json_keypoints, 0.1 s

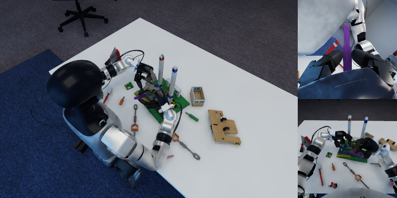R 212 -19 167, -68 74 -3, 55 53 65, 15, tips -12 73 127, -12 96 125, -49 43 59. L 295 27 120, -68 -55 -48, 53 -83 19, 27, tips 7 64 126, 9 99 133, 46 40 57. Camera -106 -358 794, 43 39 -81, 67 -74 0
{"right": {"points": [293.1, -107.5, 171.0, 202.3, -28.5, 155.6, 221.6, -9.8, 178.5], "thumb": [-12.0, 73.2, 127.2], "index": [-12.1, 96.4, 125.0], "middle": [-49.1, 43.0, 59.4]}, "left": {"points": [376.9, 92.9, 177.1, 307.2, 7.5, 124.2, 282.4, 46.3, 115.1], "thumb": [7.3, 64.1, 126.2], "index": [8.6, 98.9, 132.9], "middle": [45.7, 40.0, 57.4]}}

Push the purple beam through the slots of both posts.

{"right": {"points": [291.9, -106.1, 171.0, 204.6, -23.7, 161.7, 215.4, -13.2, 174.8], "index": [-12.2, 96.5, 125.0]}, "left": {"points": [377.0, 92.9, 176.6, 308.9, 4.8, 124.6, 280.6, 48.9, 114.2], "thumb": [7.2, 64.8, 126.1]}}
